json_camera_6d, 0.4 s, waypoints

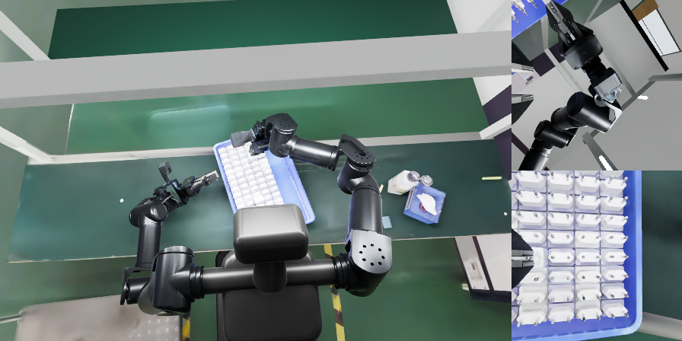R -9 -77 1192, -26 38 89, -33 -90 29, 4. L -157 22 1067, 90 -41 -12, 3 34 -94, 24. Camera 1250, -1 -31 -95
{"right": {"position": [-0.009, -0.077, 1.192], "rotation": [-0.910, 0.213, -0.357, -0.325, -0.900, 0.291], "gripper": 0.004}, "left": {"position": [-0.157, 0.022, 1.067], "rotation": [-0.428, -0.845, -0.321, 0.035, 0.339, -0.940], "gripper": 0.024}}

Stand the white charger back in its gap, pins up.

{"right": {"position": [-0.009, -0.073, 1.203], "rotation": [-0.909, 0.214, -0.357, -0.327, -0.899, 0.292], "gripper": 0.000}, "left": {"position": [-0.156, 0.022, 1.067], "rotation": [-0.429, -0.845, -0.321, 0.035, 0.339, -0.940], "gripper": 0.023}}
